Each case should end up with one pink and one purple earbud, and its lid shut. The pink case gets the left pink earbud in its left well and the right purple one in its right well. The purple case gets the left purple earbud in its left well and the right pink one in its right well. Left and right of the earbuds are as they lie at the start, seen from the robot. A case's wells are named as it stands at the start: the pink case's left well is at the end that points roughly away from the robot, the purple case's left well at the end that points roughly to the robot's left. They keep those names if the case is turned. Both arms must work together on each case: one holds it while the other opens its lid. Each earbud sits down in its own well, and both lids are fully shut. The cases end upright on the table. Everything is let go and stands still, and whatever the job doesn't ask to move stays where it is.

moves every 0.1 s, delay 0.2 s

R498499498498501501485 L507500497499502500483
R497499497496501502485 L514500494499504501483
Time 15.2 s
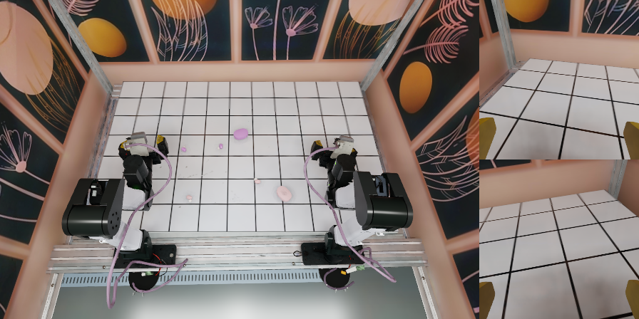C561 R580713382513524596599508485094 L412703384483513598598500517093

R496497496494502503492 L519499491498505501491
R496494496494503504500 L522497489499506501500
R495495497493504505500 L522496488499506501500
R496497497492505505500 L520498488498505502500
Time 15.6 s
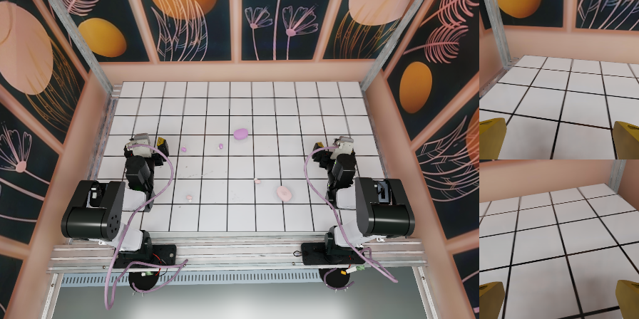C561 R579713380512529595599508485079 L417704382488515598599501512077

R496498496490506506500 L523501486497506502500
R496499494489506507500 L526503484497507502500
R496498493488507507500 L529505483496507503500
R495499492488507507500 L529506483496507503500
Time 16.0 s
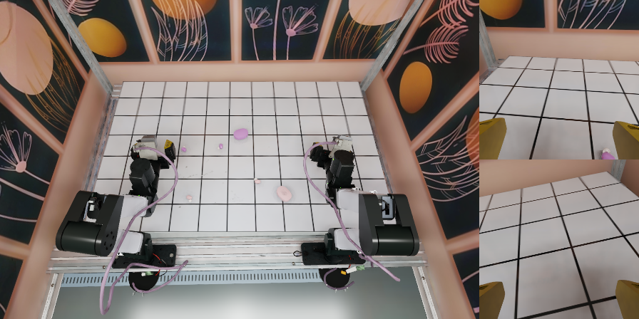C561 R576712379512537592598512482079 L425703379496516599600501504077

R495500491487507507500 L528506483496507503500
R495500490487507507500 L526507483496506503500
R496500490487507506500 L526508483496506503500
R495499490487507506500 L526507483496506503500
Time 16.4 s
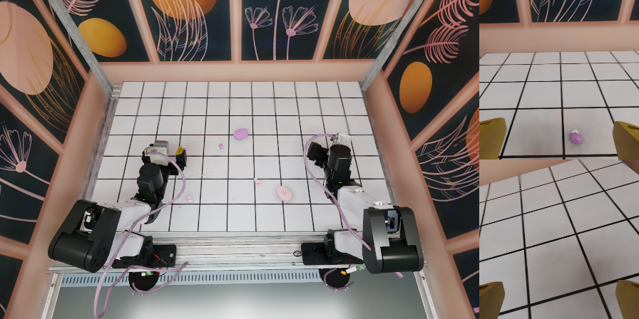C561 R574712377512549587596516478079 L436704374506519598600503493077

R495498489488507506500 L526507483496506502500
R495497489488507506500 L525507483497506502500
R495496489488507506500 L525507484497506502500
R495496489488508506500 L525508484497506501500
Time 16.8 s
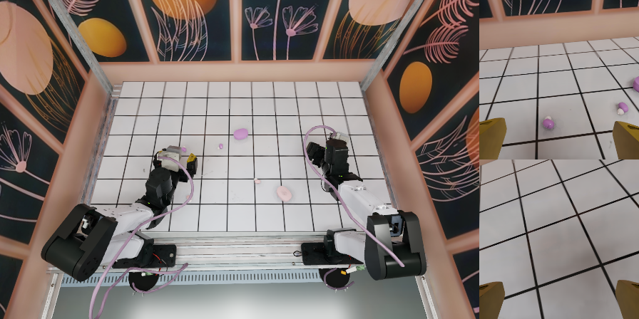C561 R571713375511560579594519473079 L447706369516523596598506483077

R494496488487508506500 L529508483496507501500
R493498486486508507500 L532508482496508501500
R493499485485508507500 L535509482495508501500
R496502487488507505500 L523505489497504500500
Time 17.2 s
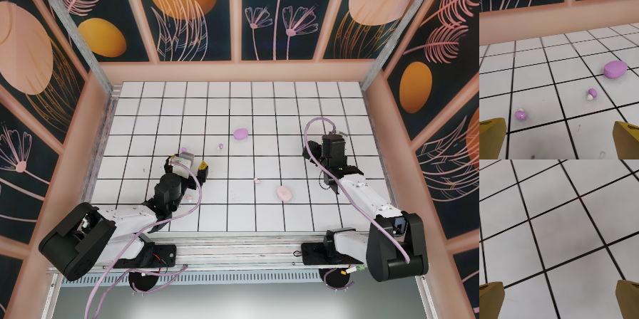C561 R568711373510568573592522467079 L456708364524526593596507473077

R494504486486506505500 L525503491497504500500
R492505485485506506500 L530499492498505499500
R489503486483506507500 L540499488498508499500
R491501489487504506500 L529497493499505498500
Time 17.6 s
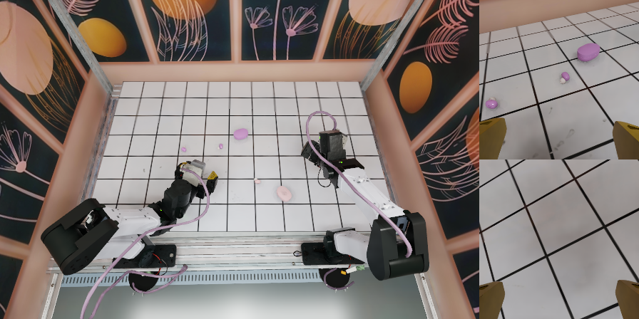C561 R566711370510577563588522459079 L467713357533533588592509462077

R490503486486504507500 L529498493498505499500
R488504484485504508500 L532499492498505499500
R486504483483505509500 L542501488497508499500
R488502486487503507500 L530499492498505498500
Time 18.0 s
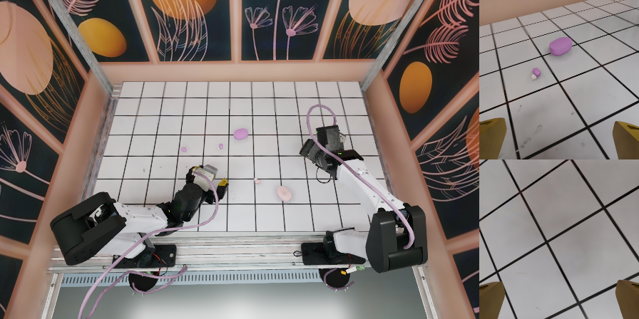C561 R564711368507584553585523453079 L477715353541536584588509453077

R488503484486504507500 L529500493498505498500
R488503483484504507500 L533500491498507498500
R485503483482505508500 L543502487497509499500
R489502485486503506500 L534498491498507498500
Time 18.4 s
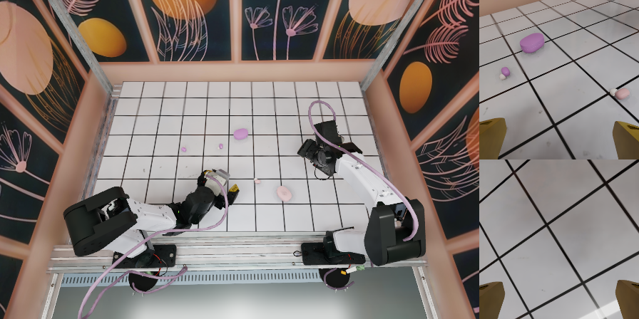C561 R561712366503590544582523447079 L486718349547540579583509445077

R488503482485504507500 L535499491497508498500
R488503481484504508500 L537502489496509499500
R486503481482505509500 L546506484495512500500
R489502484486503506500 L536503487496509499500
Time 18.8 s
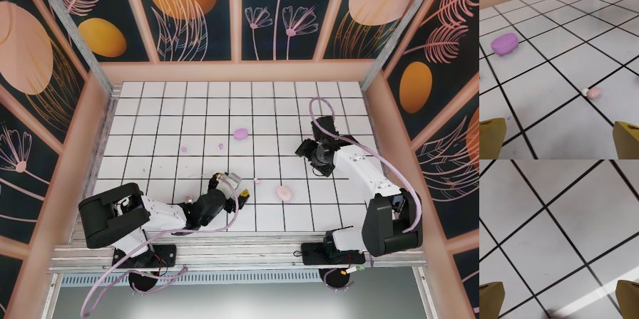C561 R558712364498594533579522442079 L496719346553541574579508439077

R489502482485504507500 L536504487496509499500
R488502480483504507500 L539506487495510499500
R486503480481505508500 L547509485495512499500
R489502482484504506500 L536505487496510499500
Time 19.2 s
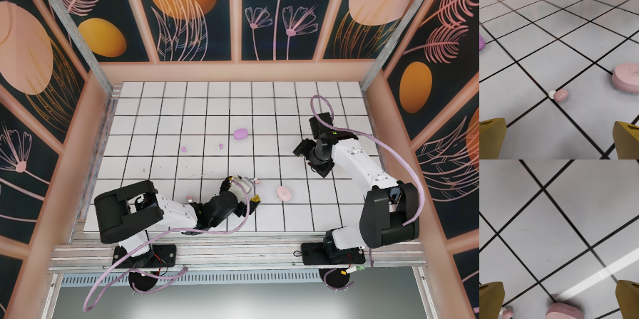C561 R555713363493597524575521438079 L506722343559545568573507432077

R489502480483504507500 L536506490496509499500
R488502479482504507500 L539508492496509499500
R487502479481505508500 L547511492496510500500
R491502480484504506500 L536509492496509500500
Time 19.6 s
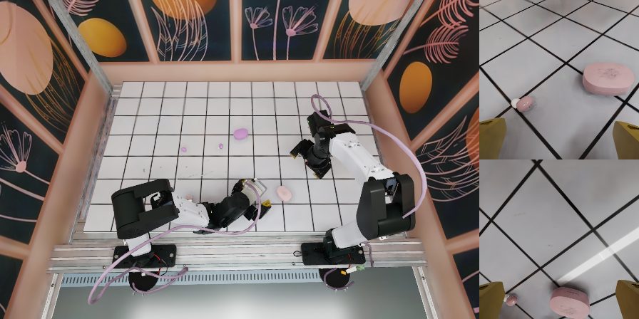C561 R552714361487598513572519434079 L517725341564547561567505426077

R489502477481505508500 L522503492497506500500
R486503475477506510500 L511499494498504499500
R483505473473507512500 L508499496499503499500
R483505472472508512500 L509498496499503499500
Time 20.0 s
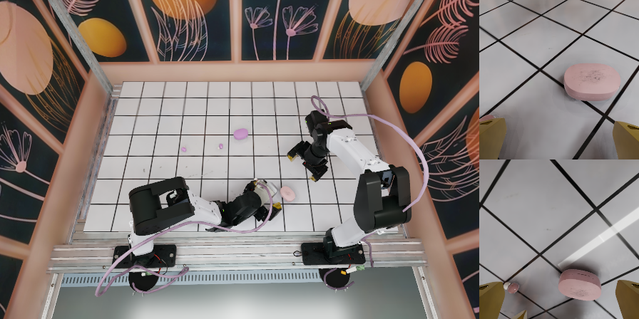C561 R549716358480598502570516430079 L523728339566549556563504422077

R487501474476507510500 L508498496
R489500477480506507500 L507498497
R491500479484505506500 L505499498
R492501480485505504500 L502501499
